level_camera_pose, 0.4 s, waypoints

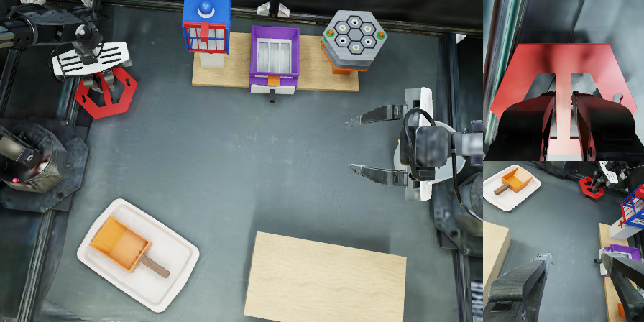R 177 613 216, -81 55 17, -2 -33 94, 52. L -294 889 447, 0 100 -1, 97 1 26, 14. Camera 916, 1 96 30, 100 -1 0
R544653304419555517498467594052 L427722362500600499597501526014

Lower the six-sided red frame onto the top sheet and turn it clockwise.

L432709359502600502599497517000
